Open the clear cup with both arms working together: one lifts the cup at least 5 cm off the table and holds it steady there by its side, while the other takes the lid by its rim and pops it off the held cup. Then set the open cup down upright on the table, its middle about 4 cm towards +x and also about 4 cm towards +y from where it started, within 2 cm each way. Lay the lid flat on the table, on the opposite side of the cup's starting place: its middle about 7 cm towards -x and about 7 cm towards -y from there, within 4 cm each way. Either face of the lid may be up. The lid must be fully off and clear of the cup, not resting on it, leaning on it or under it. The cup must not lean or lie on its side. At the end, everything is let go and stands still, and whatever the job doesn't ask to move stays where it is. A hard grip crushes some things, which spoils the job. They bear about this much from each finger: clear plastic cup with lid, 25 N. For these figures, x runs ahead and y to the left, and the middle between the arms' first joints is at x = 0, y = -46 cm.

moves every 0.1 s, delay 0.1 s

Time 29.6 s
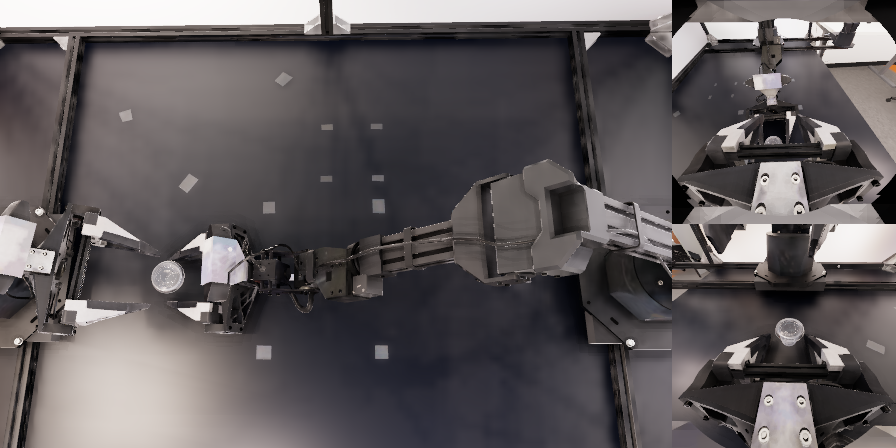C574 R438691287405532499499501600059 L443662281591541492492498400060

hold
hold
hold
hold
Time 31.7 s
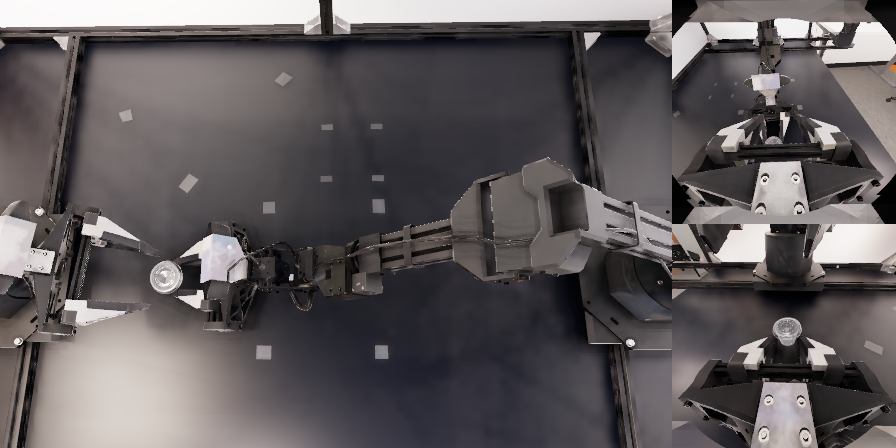C574 R438691288405532499499501600032 L443662281591541492492498400060

hold
hold
hold
hold
R500498500
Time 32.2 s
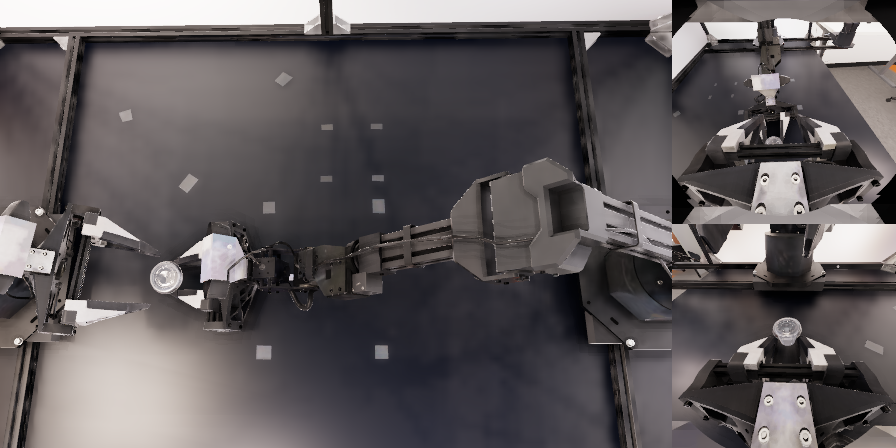C574 R438691288405532499499501600032 L443662281591541492492498400060

R500495500
R500493500
R500490500
R500491500
R500490501
R500489501
R500490500
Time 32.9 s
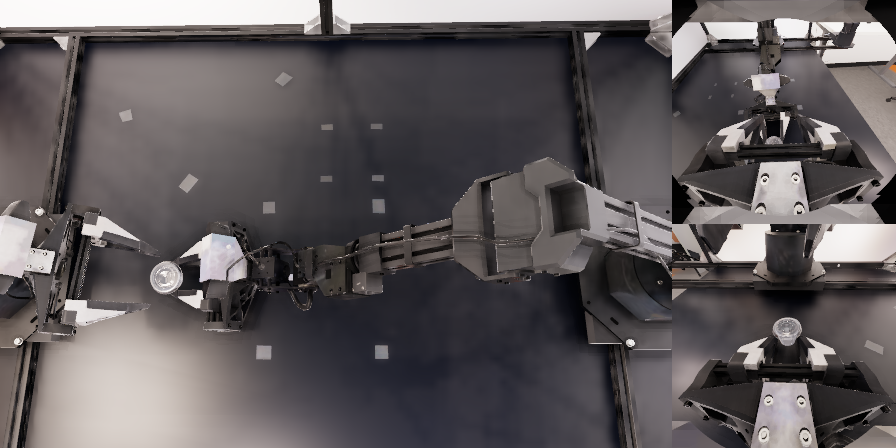C574 R438691288406533499499501600032 L443662281591541492492498400060

R500490501
R500490501
R500492500
R500495501
R501498501
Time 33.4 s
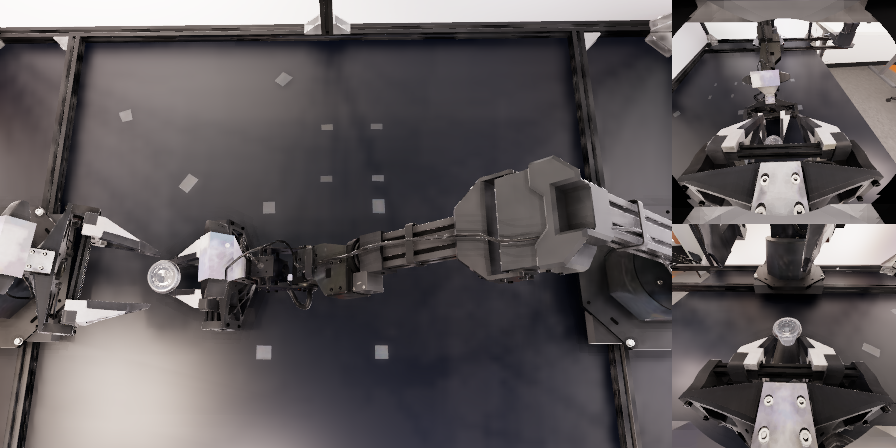C574 R437689288405532499499501600032 L443662281591541492492498400060

hold
hold
hold
hold
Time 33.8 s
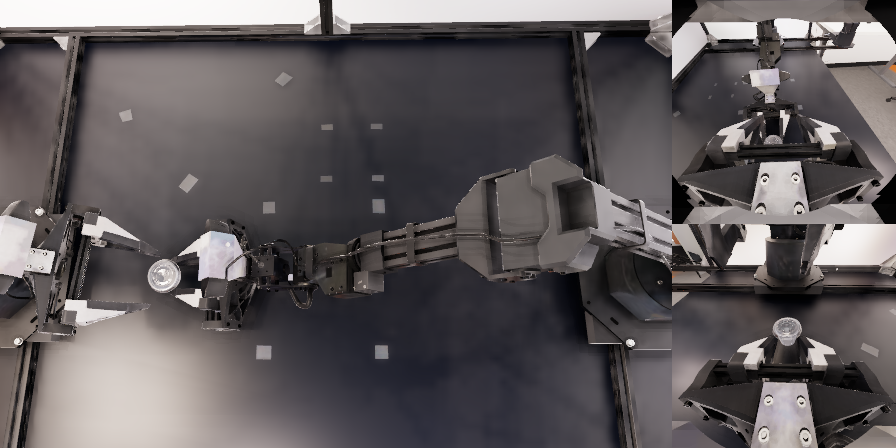C574 R438689288405533499499501600032 L443662281591541492492498400060

R501494500500500501490
R502488500500500502490
R507479498501500503490
R514476497501500504490
R521475494501500504490
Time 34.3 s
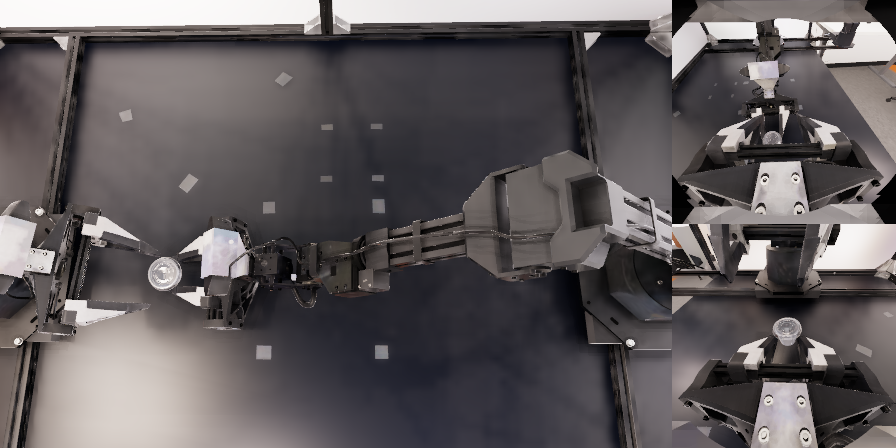C574 R440684288405531499500502600032 L443662281591541492492498400060

R526479492500499504490
R525484490500499503490
R522492489501498502490
R517495489
